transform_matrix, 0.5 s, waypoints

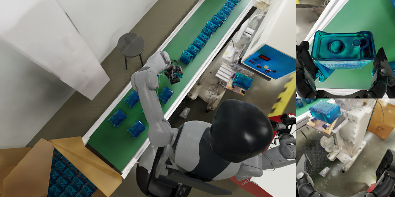R 360 -452 239, 89 36 -28, 38 -93 1, 121. L 466 239 145, 6 -55 -83, -46 73 -51, 103. Camera -46 295 1290, 23 8 -97, 31 -95 0
right matrix: 0.255 0.375 0.891 0.360 0.113 -0.927 0.358 -0.452 0.960 0.010 -0.279 0.239; gripper: 0.121
left matrix: -0.888 -0.456 0.056 0.466 -0.409 0.729 -0.549 0.239 0.210 -0.510 -0.834 0.145; gripper: 0.103

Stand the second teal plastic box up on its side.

left matrix: -0.668 -0.742 0.055 0.477 -0.587 0.480 -0.652 0.255 0.458 -0.468 -0.756 0.143; gripper: 0.062
